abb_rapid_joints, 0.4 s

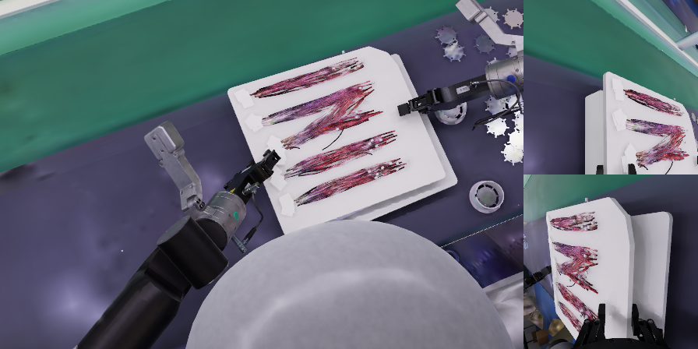R joints 1 75 -20 -80 89 61 42, 348 -341 77, 20 77 -60, -2 -61 -79, 30. L joints -18 26 55 -116 -99 12 53, 354 -66 84, 50 -56 -66, 0 -76 65, 31. Camera 103 31 1065, 23 -9 -97, -37 -93 0
T_ROB_R: MoveAbsJ [0.8,75.2,-20.3,-79.8,89.2,60.8,42.3], vmax, fine, tool0;
T_ROB_R: g_MoveTo 30.0;
T_ROB_L: MoveAbsJ [-18.0,25.6,55.5,-116.0,-98.7,12.1,53.5], vmax, fine, tool0;
T_ROB_L: g_MoveTo 30.7;

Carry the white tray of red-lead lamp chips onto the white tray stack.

T_ROB_R: MoveAbsJ [0.5,76.0,-20.2,-80.0,89.7,60.7,41.8], vmax, fine, tool0;
T_ROB_R: g_MoveTo 31.4;
T_ROB_L: MoveAbsJ [-17.9,25.6,55.5,-116.2,-98.4,11.8,54.4], vmax, fine, tool0;
T_ROB_L: g_MoveTo 31.4;
